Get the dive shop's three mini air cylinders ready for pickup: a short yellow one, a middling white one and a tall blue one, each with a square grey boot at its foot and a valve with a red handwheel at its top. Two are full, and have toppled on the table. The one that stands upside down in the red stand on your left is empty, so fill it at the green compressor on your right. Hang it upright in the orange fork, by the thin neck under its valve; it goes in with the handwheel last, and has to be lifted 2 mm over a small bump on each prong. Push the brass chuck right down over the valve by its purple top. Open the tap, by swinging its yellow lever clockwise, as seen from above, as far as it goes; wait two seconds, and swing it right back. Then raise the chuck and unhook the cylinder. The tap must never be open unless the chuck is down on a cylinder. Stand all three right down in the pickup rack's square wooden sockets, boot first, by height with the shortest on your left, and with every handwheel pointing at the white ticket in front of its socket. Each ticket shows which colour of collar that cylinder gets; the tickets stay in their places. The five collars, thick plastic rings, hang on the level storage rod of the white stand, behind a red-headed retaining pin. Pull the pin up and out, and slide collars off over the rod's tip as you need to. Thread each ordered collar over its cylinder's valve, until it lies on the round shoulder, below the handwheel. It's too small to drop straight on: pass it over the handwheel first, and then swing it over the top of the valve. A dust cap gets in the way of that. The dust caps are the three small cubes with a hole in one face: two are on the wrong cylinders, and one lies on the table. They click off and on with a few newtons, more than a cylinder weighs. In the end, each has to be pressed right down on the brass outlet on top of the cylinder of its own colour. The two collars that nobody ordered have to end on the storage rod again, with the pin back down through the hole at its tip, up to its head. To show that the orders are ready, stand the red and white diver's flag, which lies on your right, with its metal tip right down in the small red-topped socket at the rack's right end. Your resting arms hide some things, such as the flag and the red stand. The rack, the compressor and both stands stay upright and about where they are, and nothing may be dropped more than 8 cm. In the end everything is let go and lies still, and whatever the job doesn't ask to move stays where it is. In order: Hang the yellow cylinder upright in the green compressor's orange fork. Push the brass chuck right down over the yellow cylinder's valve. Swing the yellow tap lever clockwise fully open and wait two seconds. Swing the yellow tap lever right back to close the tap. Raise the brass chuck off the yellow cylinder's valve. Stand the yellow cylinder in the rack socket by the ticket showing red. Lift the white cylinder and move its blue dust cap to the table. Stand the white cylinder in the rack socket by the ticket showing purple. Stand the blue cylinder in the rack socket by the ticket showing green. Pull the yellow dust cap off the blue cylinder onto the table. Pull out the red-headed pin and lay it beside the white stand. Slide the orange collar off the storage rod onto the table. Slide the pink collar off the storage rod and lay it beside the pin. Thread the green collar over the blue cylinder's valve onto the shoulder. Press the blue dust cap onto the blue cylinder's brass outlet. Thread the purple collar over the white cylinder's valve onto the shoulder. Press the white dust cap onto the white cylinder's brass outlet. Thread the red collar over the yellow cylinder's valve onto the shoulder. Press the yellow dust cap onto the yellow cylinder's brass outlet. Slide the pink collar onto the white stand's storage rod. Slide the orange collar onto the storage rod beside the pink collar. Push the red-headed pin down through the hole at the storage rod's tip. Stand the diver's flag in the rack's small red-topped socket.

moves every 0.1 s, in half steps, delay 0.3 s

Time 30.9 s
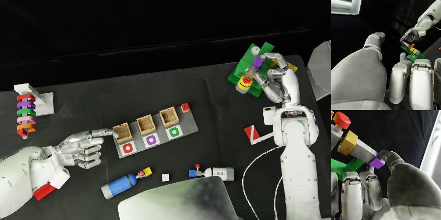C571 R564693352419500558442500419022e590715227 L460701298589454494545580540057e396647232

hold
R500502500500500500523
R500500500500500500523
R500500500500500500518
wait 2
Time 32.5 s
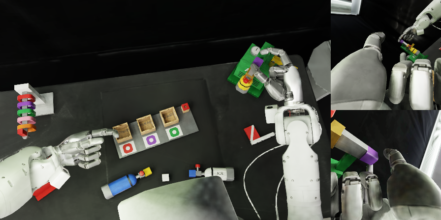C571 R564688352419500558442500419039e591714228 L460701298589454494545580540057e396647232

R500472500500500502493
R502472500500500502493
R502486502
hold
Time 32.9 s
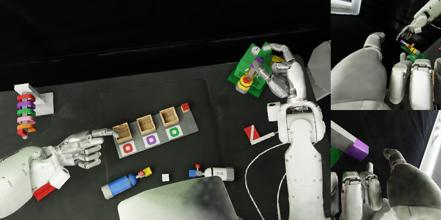C571 R564681352419500558442499419036e592714229 L460701298589454494545580540057e396647232

hold
hold
hold
R521510507500506498500e496502499
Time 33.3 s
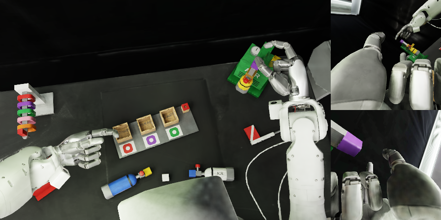C571 R565680353419500559441499419034e591714229 L460701298589454494545580540057e396647232

R577536523502520498500e485506503
R632572534504534501500e470510504
R654606526502538500500e462512506
R644624508500536500500e459510507
R610618492498530502500e462508504
R560580487496518501500e475506503
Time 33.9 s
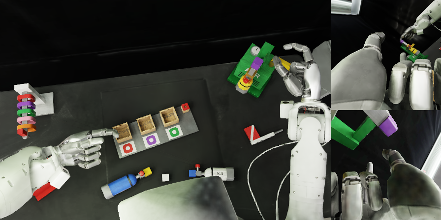C571 R589695358433499574426501433034e587715230 L460701298589454494545580540057e396647232

R520530492498506500500e490502500
R504504499
hold
hold
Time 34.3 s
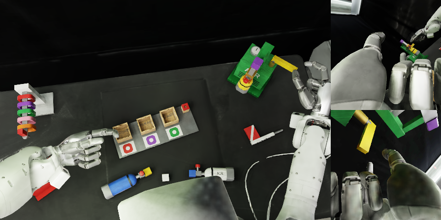C571 R604712357444501583417500444034e581717231 L460701298589454494545580540057e396647232

hold
R497508505
R491514512
R491516514
R491516514
R491516514
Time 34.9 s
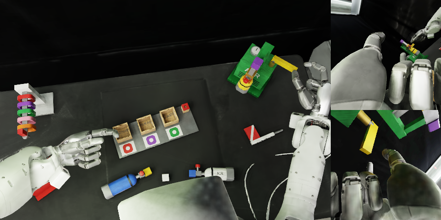C571 R603713358444501583417500444034e581717232 L460701298589454494545580540057e396647232

R491516514
R492512510
R494508509
R497504505500500500485
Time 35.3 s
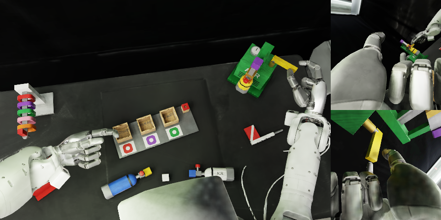C571 R601717361444501583417500444034e580716235 L460701298589454494545580540057e396647232

R500500500500500500485
R500500500500500500495
hold
hold
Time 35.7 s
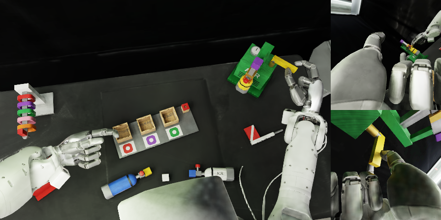C571 R600718362444501583417500444018e580716236 L460701298589454494545580540057e396647232

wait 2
R494500492500506500500
R486500482500514500500
R480504481500516500500
R479502483500514500500e489506469
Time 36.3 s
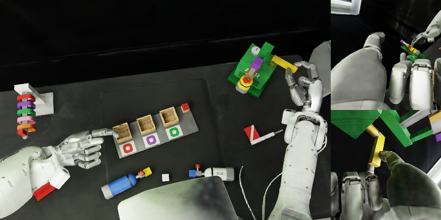C571 R600718362446500584416500446018e579716235 L460701298589454494545580540057e396647232

R488502489498506502500e507502479
R490502492498506500500
R485500493500510500500
R483500492500508500500
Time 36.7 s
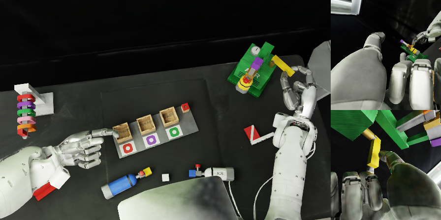C571 R597718358454501589411500454018e575718230 L460701298589454494545580540057e396647232

R485500493500508500500e505502485
R485502495500508500500e511500486
R487502495500506500500
R488500497500506500500
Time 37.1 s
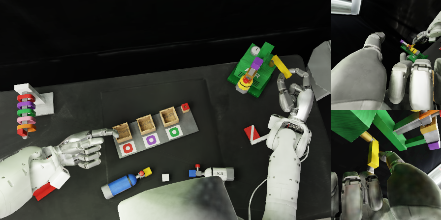C571 R594718357460501592408500460018e573718227 L460701298589454494545580540057e396647232

R488500497500506500500
R488500497500506500500e514500493
R490502498e522498493
R492502498500504500500
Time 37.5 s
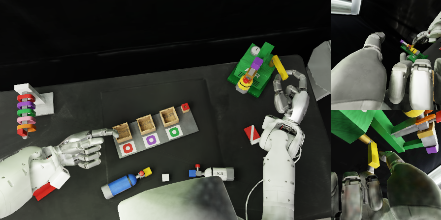C571 R591718356465501594406500465018e573719225 L460701298589454494545580540057e396647232

R492500500
R492500500500504500500
R494500499e517498498
R494500499e523498497
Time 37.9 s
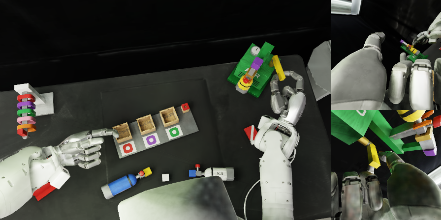C571 R589718356468501595405500468018e575718224 L460701298589454494545580540057e396647232

R496500499500502500500
R494500501500504500500
R492500500500504500500
R492500500500504500500
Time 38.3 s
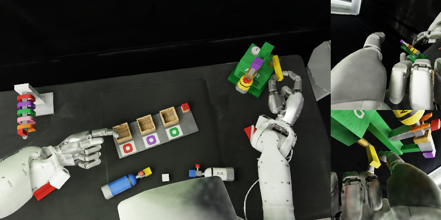C571 R588718355470500595405500470018e576718224 L460701298589454494545580540057e396647232

R492500500e508498500
R492500500500504500500e510498500
R494500501
R496500501
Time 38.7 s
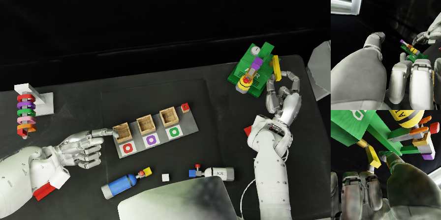C571 R587718356472500596404500472018e575718224 L460701298589454494545580540057e396647232

hold
hold
hold
hold
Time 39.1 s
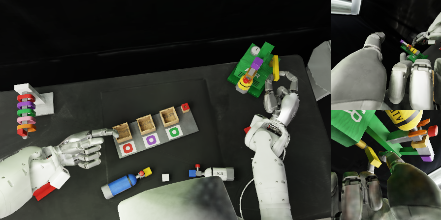C571 R586718356474500597403500474018e576718225 L460701298589454494545580540057e396647232

hold
hold
hold
hold
hold
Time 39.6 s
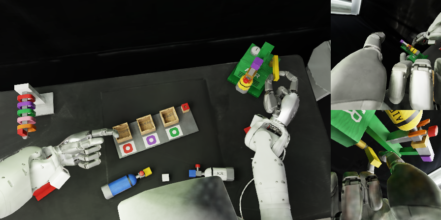C571 R586718356474500597403500474018e576718225 L460701298589454494545580540057e396647232

hold
hold
hold
hold
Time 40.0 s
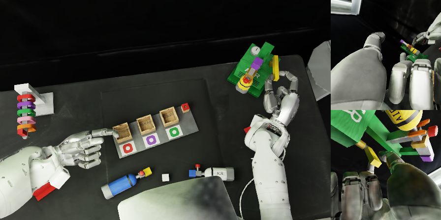C571 R586718356474500597403500474018e576718225 L460701298589454494545580540057e396647232

hold
hold
hold
hold
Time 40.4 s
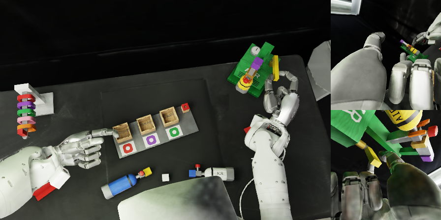C571 R586718356474500597403500474018e576718225 L460701298589454494545580540057e396647232

hold
hold
hold
hold
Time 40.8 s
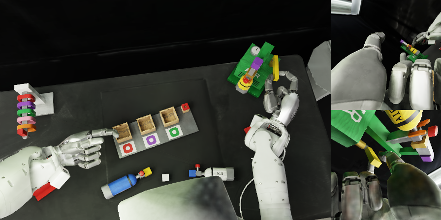C571 R586718356474500597403500474018e576718225 L460701298589454494545580540057e396647232

hold
hold
R510500500500494500500
R519500498500490502500
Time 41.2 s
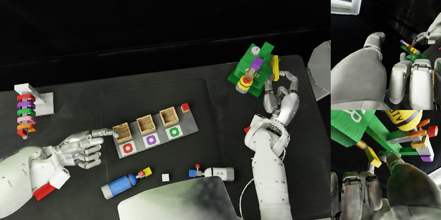C571 R586718356474500597403500474018e577718224 L460701298589454494545580540057e396647232

R525500499500488500500
R524498501500488500500
R526498504500488500500
R523498505502488500500
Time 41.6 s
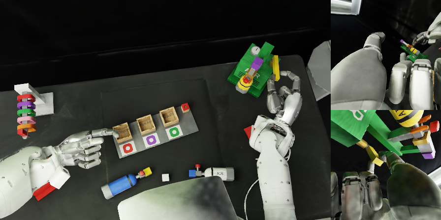C571 R589718356467501594406500467018e579718224 L460701298589454494545580540057e396647232

R516498504500494500500
R514498503500494498500
R515500505500492498500
R517498506500494500500
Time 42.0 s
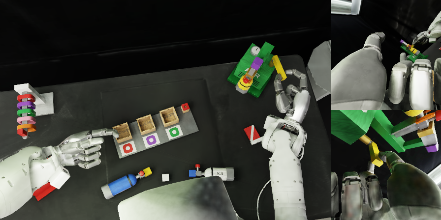C571 R593718357460501592408499460018e584717225 L460701298589454494545580540057e396647232

R513498507502494500500
R513498507502492500500
R513498507500494500500
R511498505500496500500
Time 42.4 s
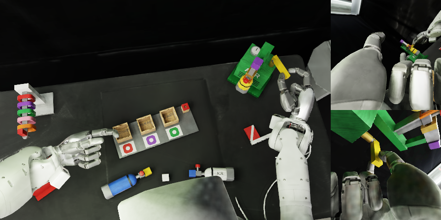C571 R595718358455501589411500455018e587716227 L460701298589454494545580540057e396647232

R509498506500494500500
R509498506
R507496506502496500500
R507498504
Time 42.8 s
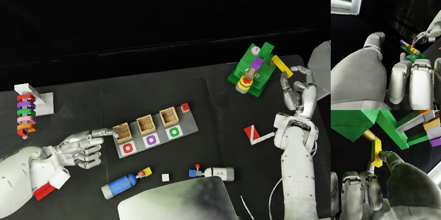C571 R597718359450501587413499450018e589715229 L460701298589454494545580540057e396647232

R507498504500498500500
R507498506500496500500
R505498503
R505498503
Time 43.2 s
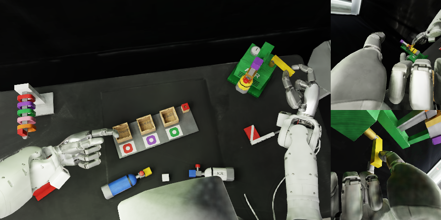C571 R598718360448501586414500448018e590714230 L460701298589454494545580540057e396647232

R505498503500498500500
R507498506500496500500
R507498506
R505498505502496500500
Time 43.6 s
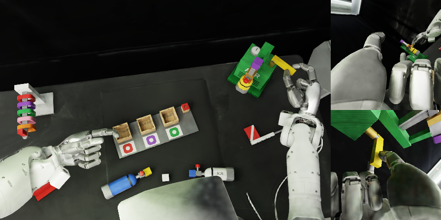C571 R599718361446501584416499446018e591714232 L460701298589454494545580540057e396647232

R505498505
R507496506500496500500
R503496503
R504498501
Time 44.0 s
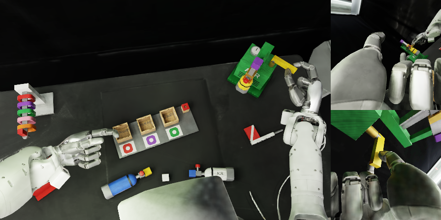C571 R600718362444500583417499444018e592713233 L460701298589454494545580540057e396647232

hold
hold
hold
hold
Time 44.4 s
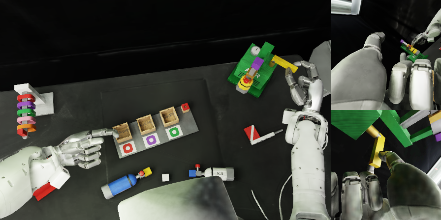C571 R600718362443501582418499443018e593713234 L460701298589454494545580540057e396647232

R502498500500502500515
R502498500500502500515
R498500500500500500508
hold
hold
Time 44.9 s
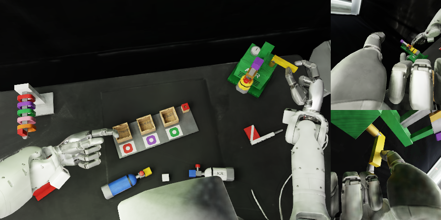C571 R601718363443500582418499443030e593713234 L460701298589454494545580540057e396647232

hold
R504492493
R509486488
R511484488
R509484488
R509484486
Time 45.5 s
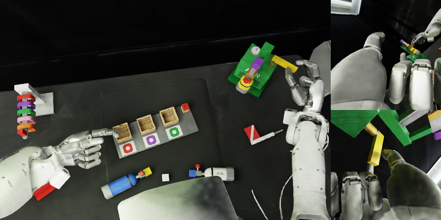C571 R602716361443500582418499443031e594713232 L460701298589454494545580540057e396647232

R511484486
R506492493
hold
hold
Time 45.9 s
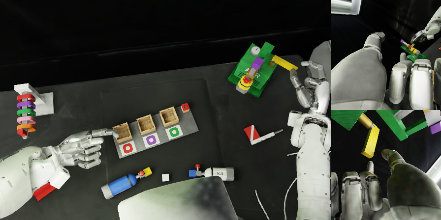C571 R603713358443500582418499443031e595713229 L460701298589454494545580540057e396647232

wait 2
R462468504506488508500e491502504
R379394501521460523500e472510514
R325336483532440532500e458512521
R363362471528452523500e465510517
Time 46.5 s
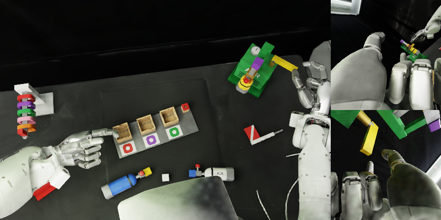C571 R600710358440498580420498440031e594713229 L460701298589454494545580540057e396647232

R444440483512480509500e486504507
R490488498
hold
hold
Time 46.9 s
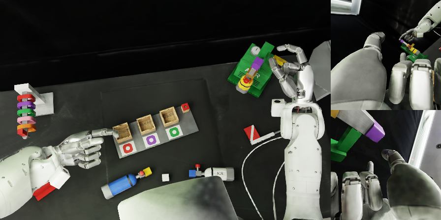C571 R574685355421474555443500418031e589715232 L460701298589454494545580540057e396647232

hold
R488500497
R479500495
R475502494500498500506
R475502494500498500506
R477500495500500500505
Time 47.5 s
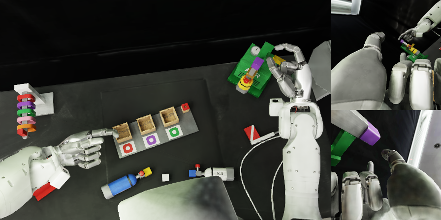C571 R572685354421474555443500418031e588715232 L460701298589454494545580540057e396647232

R476500497
R478508497
R482514496
R491520496
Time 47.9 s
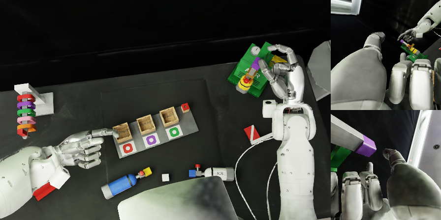C571 R567685353420474555444500417037e586716231 L460701298589454494545580540057e396647232

R498524500
R500514500
R500512500
R500518500
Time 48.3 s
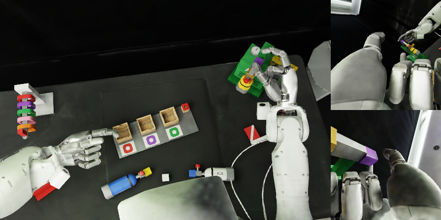C571 R564689353420474555444500417037e584716230 L460701298589454494545580540057e396647232

R500516500
R500512500
R500512500
R500508500500500500461
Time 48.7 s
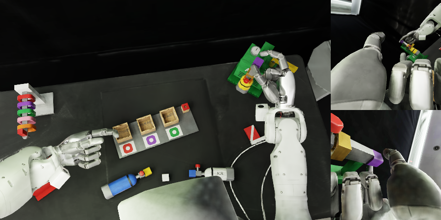C571 R564692353420474555444500417037e584716230 L460701298589454494545580540057e396647232

R500502500500500500461
R502500500500500500480
R502500500500500500480
R500500500500500500480
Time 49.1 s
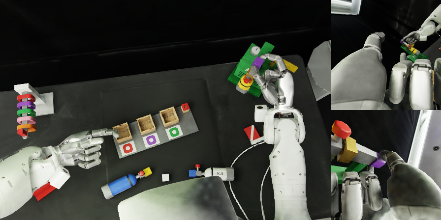C571 R564694353420474554444500417022e584716230 L460701298589454494545580540057e396647232

R500490500
R502480500
R500474498
R500474498
R502474500
R502474500
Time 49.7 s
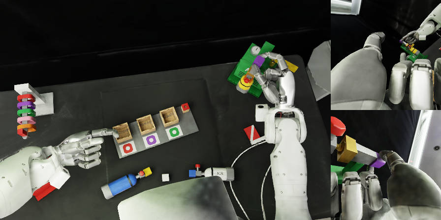C571 R564691353420475555444499417022e584716230 L460701298589454494545580540057e396647232

R500484498
R500492498
R500496500
R500496500
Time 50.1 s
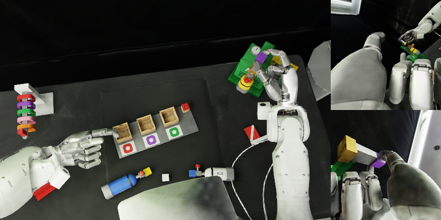C571 R564687353420475555444499417022e585716230 L460701298589454494545580540057e396647232

R500496498
R500496498
R500496500
R500496500
R500496498
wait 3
R500498500502502500522
R500498500502502500522
R500498500500500500518
R500512502
R500508502
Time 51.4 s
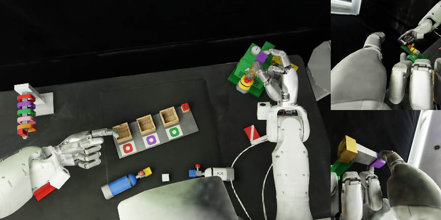C571 R564685352421473554443501418037e585716230 L460701298589454494545580540057e396647232

R500504502
hold
R500492500
R500480500
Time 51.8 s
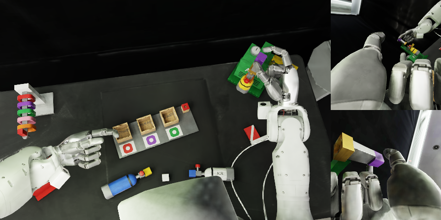C571 R565686353421474555443500418039e585716230 L460701298589454494545580540057e396647232

R500476500
R500476500
R500478500
R502478500
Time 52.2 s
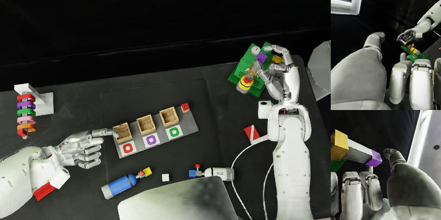C571 R564683353421474555443500418039e585716230 L460701298589454494545580540057e396647232

R502486500
R500496500
hold
hold
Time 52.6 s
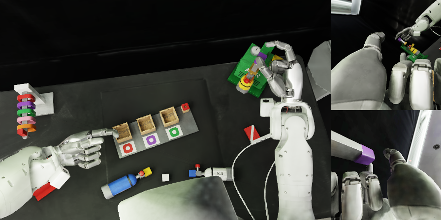C571 R565679353421474555443500418039e585716230 L460701298589454494545580540057e396647232

R499498496502498502500e500500498
R496492483502494511500e503500488
R493486466502490519500e506502475
R494482452502486527500e508502465
R496478444503484533500e510500457
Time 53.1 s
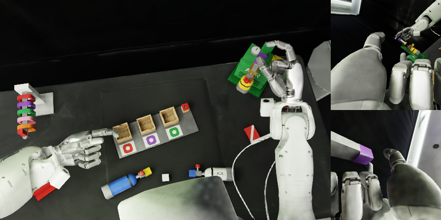C571 R564678351420471553445498417039e586716229 L460701298589454494545580540057e396647232

R498476438504482538500e511498453
R502476437503482540500e511496451
R507478440501484539500e511494451
R510480445500486537500e510494455
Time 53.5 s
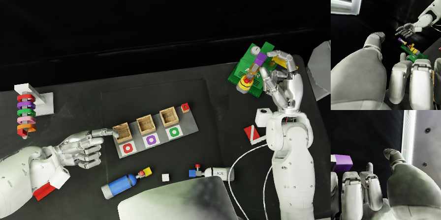C571 R563673339425450543457488410039e588716221 L460701298589454494545580540057e396647232

R510484455499488533500e509494461
R509490467499492524500e506494473
R506494481499496514500e504496482
R504498493e501498494
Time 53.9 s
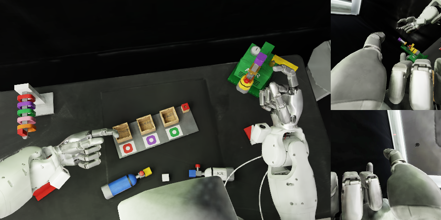C571 R565668328437431535472478406039e589715212 L460701298589454494545580540057e396647232

hold
hold
hold
hold
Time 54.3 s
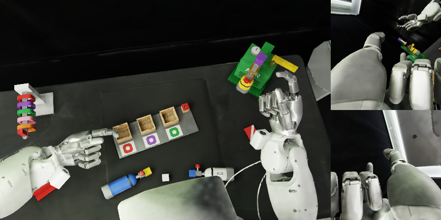C571 R566668325441427534475476406039e590714209 L460701298589454494545580540057e396647232

R500500500502498502500e500500502
R500498500500496508500e500500502
R502496500497494514500e500500500
R502496500495492521500e500500500
R502498500495488530500e500500500
R504500501494486534500e500500502
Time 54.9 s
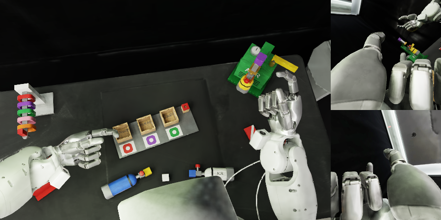C571 R567667325444424533479474406039e590714209 L460701298589454494545580540057e396647232

R503502503492484537500e500500502
R503506505490482543500e502500502
R503512507489482547500e502500502
R502516509487480548500e500500502
